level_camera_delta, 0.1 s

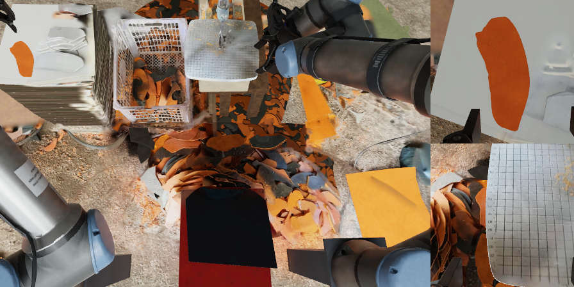R 136 700 534, -56 83 0, 0 0 100, 87. L -671 701 632, 0 100 0, 93 0 37, 72. Camera 758, 1 94 35, 100 -1 0

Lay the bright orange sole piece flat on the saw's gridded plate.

R500500500500500500501 L499579482500500500499
